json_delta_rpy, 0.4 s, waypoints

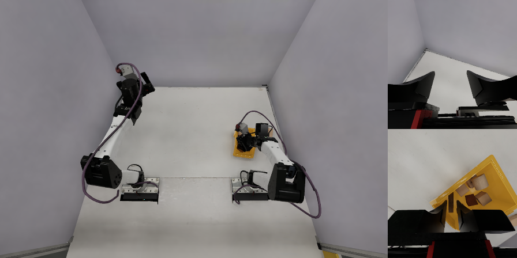R 226 -278 50, 43 42 -80, 69 -73 -2, 28. L 439 287 341, 96 19 -19, 23 -94 24, 92. Camera -170 12 967, 49 0 -87, 0 -100 0

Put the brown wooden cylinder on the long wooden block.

{"right": {"position": {"x": -1.5, "y": -1.2, "z": -17.5}, "rotation": {"roll": -0.6, "pitch": 0.1, "yaw": -0.2}}}
